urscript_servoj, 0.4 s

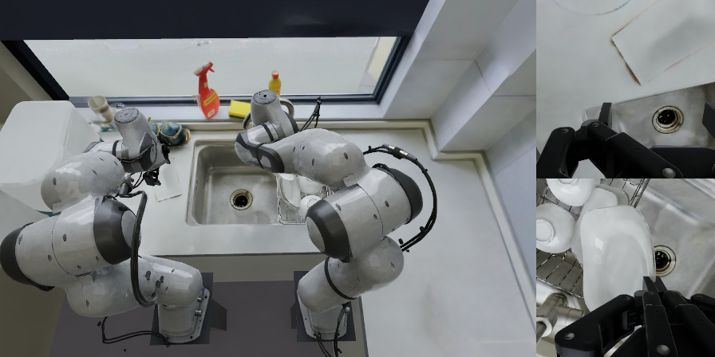R joints 29 -4 -5 -136 -2 131 -3, 443 -59 416, -2 -3 -100, -46 89 -2, 4. L joints -13 -14 25 -150 9 137 109, 410 334 390, 0 0 -100, 97 -25 0, 89. Camera -147 -45 1421, 46 -1 -89, -2 -100 1
servoj([0.5075, -0.0630, -0.0926, -2.3688, -0.0291, 2.2777, -0.0603]) # right
rq_move(243) # right
servoj([-0.2355, -0.2390, 0.4401, -2.6214, 0.1494, 2.3982, 1.8937]) # left
rq_move(0) # left

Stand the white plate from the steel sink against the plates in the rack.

servoj([0.4098, -0.0919, -0.2022, -2.4175, 0.1590, 2.2613, -0.0491]) # right
rq_move(255) # right
rq_move(1) # left
